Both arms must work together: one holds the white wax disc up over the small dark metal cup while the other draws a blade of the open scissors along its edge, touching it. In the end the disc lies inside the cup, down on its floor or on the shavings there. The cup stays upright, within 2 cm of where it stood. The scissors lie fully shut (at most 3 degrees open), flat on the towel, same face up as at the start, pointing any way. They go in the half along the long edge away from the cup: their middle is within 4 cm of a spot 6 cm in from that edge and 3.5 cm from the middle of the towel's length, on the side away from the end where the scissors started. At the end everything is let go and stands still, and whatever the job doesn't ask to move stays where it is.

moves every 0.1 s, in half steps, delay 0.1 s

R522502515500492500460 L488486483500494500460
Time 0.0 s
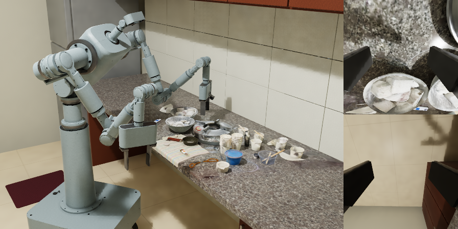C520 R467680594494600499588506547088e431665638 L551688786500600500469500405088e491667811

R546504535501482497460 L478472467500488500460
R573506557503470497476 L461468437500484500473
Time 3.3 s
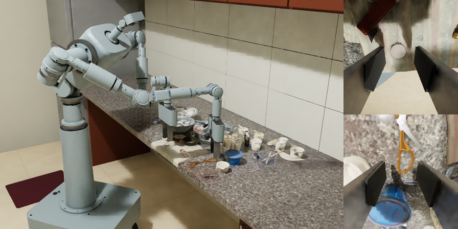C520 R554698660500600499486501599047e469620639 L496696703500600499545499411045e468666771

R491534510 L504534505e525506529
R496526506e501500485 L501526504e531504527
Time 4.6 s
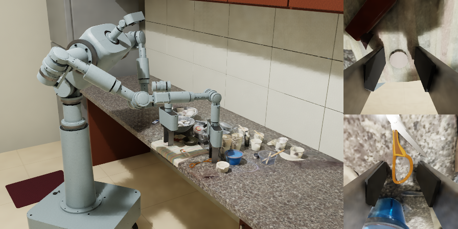C520 R553705661500600500487500599047e469620638 L497703704500600499546500411045e472668776

R500504500e504494488 L500502500e513498506
R501502496 L503504501
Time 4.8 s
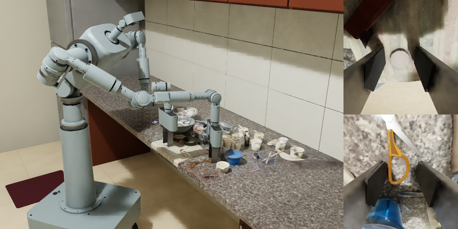C520 R553705662500600500486500599047e469619637 L496704704499600500546500411045e473668777

R499504498 L500504500
R500504500 L500504500
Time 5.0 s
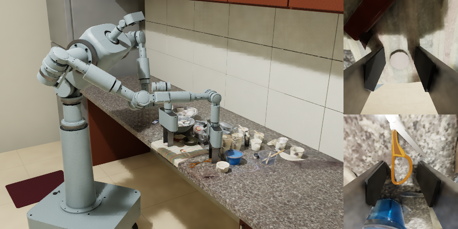C520 R553706661500600500486500599047e470619637 L497704704499600499546500411045e473668777

R500504500
L500504500
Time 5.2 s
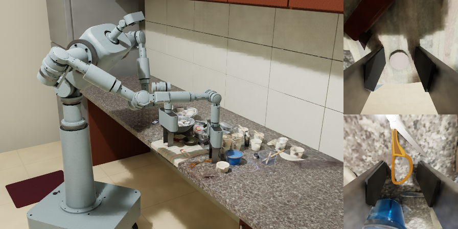C520 R553706661500600500486500599047e470619637 L497704704500600499546500411045e473668777

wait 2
R501502502
hold
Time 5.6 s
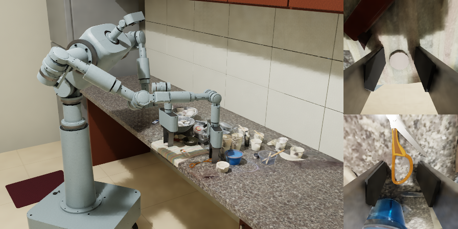C520 R553706661500600500486500599047e470619637 L497704704500600499546500411045e473668777

hold
hold
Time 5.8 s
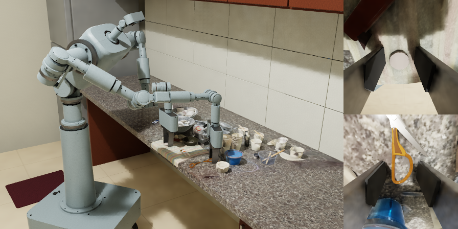C520 R553706661500600500486500599047e470619637 L497704704500600499546500411045e473668777

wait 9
R500498500500500500472 L500498500
R500498500500500500472 L500496500
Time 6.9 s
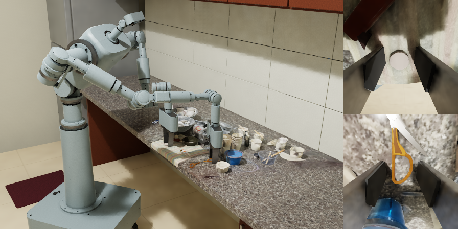C520 R553706661500600500486500599039e470619637 L497704704500600499546500411045e473668777

R500500500500500500489 L500496500
R500498500500500500490 L500496500
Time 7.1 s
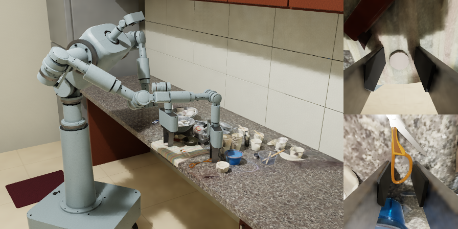C520 R553706661500600500486500599031e470619637 L497704704500600499546500411045e473668777

R500498500500500500490e504490488 L500496500
R500500500500500500490e504490488
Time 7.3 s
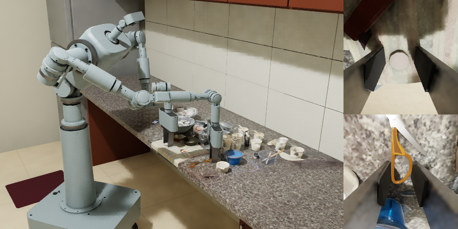C520 R553706661500600500486500599031e470619636 L497704704500600499546500411045e473668777

R501500496 Le510498503
Le510498503
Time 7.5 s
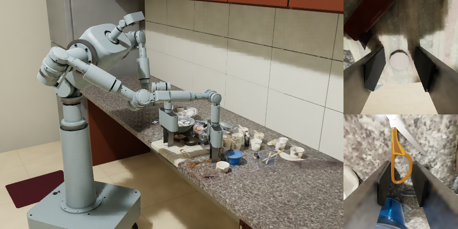C520 R553706661500600499486501599031e470618636 L497704704499600499546500411045e473668777

hold
hold
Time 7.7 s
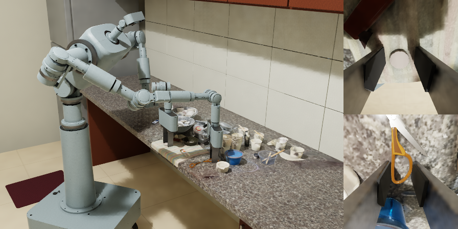C520 R553706661500600500486500599031e470618636 L497704704500600500546500411045e474667777

hold
hold
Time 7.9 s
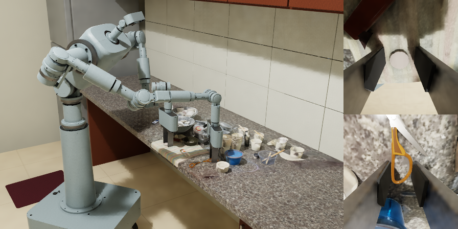C520 R553706661500600500486500599031e470618636 L497704704500600500546500411045e474667777

hold
R500480500 L500500500500500500479
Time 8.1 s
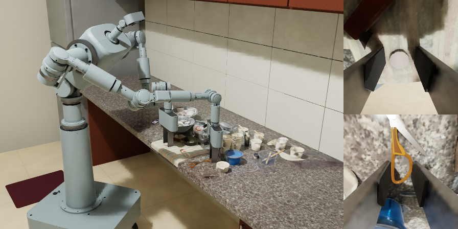C520 R553706661500600500486500599031e470618635 L497704704500600500546500411045e474667777

R500460500 L500500500500500500479
R498444501 L500500500500500500493
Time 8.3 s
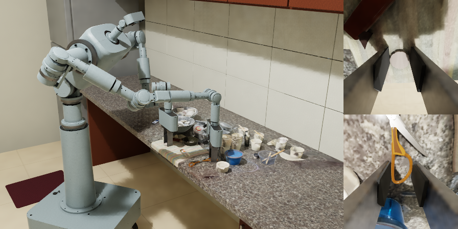C520 R553704661499600500486500599031e470618635 L497704704499600500546500411031e474667777

R496432501
R484452508503524503490 L500480500495502498500
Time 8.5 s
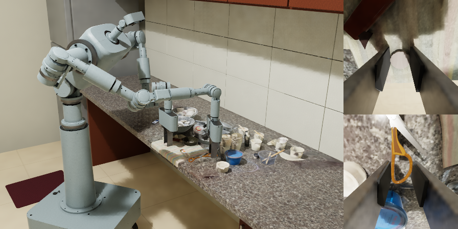C520 R552695661499600499486501599031e470617632 L497704704500600500546500411029e474667777

R472474512505550507490 L501460497490504497500
R467486514507554508490e493512475 L517448500485508495506
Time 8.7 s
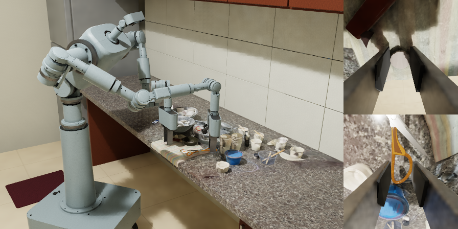C520 R549691662497600501506499600031e470618630 L497700704501600496545496411029e475667778

R461498516508554510490e489520470 L535440503482510491500
R460502512506556511490 L563456505480510492500
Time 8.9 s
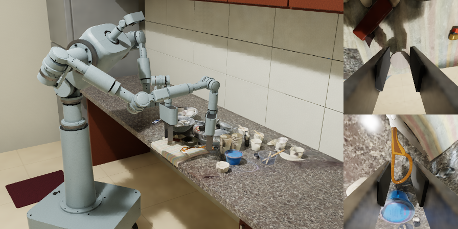C520 R546690664495600504522497597031e469619628 L499695704503600491541490409029e477667779

R461500516505556509490 L586476508480510492500
R460500518507556508490 L591482512482508491500
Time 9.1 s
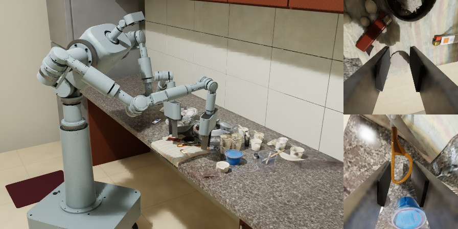C520 R542690665493599508543496590031e467623626 L506691704505598483537482409029e480667783

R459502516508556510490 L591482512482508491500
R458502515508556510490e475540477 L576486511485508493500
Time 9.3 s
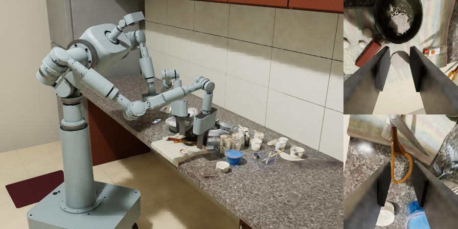C520 R537690667492599512562496578031e465628625 L516689705507597476533475409029e485667788

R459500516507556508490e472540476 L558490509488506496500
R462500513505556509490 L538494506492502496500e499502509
